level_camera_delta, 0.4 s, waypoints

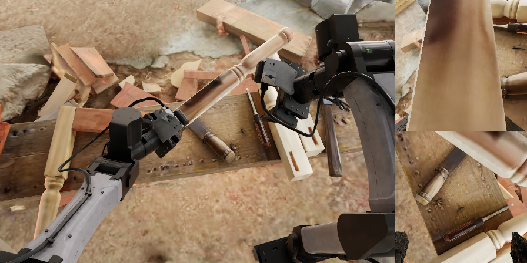R 165 541 329, -47 85 24, 25 -13 96, 87. L -57 645 325, 55 49 68, 63 29 -72, 47. Camera 799, 0 91 42, 100 0 0

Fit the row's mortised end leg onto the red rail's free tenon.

R431538480515439518501 L513528478494545505456
